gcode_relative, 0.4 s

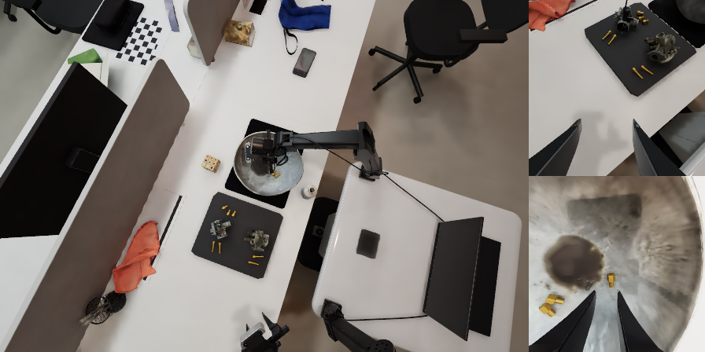R 459 -213 73, 26 -14 -96, 39 -89 23, 27. L 286 377 168, 54 -39 -74, -58 -81 0, 59. Camera 378 61 967, 6 -19 -98, -94 -34 1

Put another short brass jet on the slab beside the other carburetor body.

T1 G91 G1 X0.5 Y-2.4 Z-5.5 A-0.1 B0.3 C-0.1 S28.5
T2 G91 G1 X0.0 Y0.0 Z0.0 A0.0 B0.0 C0.0 S60.2
